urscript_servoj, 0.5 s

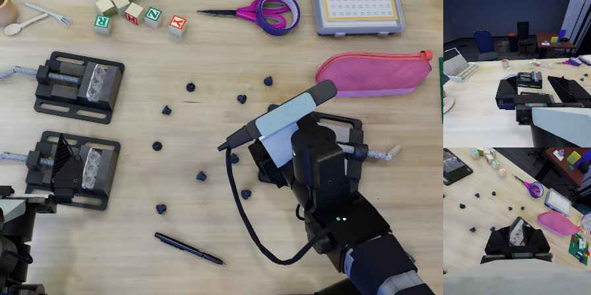R joints 21 56 27 -9 8 -18, 306 -151 127, 78 17 -60, 42 -85 32, 37. L joints 0 0 1 -3 0 2, 261 244 182, 100 -1 -5, -1 -100 -5, 97. Camera 8 -2 859, 33 -7 -94, -1 -100 7
servoj([0.3747, 0.9740, 0.4719, -0.1553, 0.1379, -0.3071]) # right
rq_move(157) # right
servoj([-0.0045, -0.0003, 0.0121, -0.0580, 0.0062, 0.0418]) # left
rq_move(0) # left

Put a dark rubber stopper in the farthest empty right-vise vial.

servoj([0.4914, 1.0183, 0.6341, -0.5078, 0.1618, -0.5937]) # right
rq_move(156) # right
